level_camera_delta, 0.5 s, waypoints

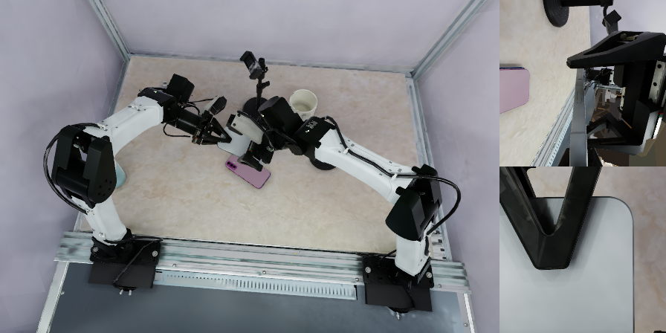R -1 726 347, -62 76 20, 33 2 94, 91. L -60 707 359, 90 33 -30, 32 -95 -8, 8. Camera 883, 1 93 37, 100 -1 0

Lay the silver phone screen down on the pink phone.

R497502498500502499501 L500500500500500500492
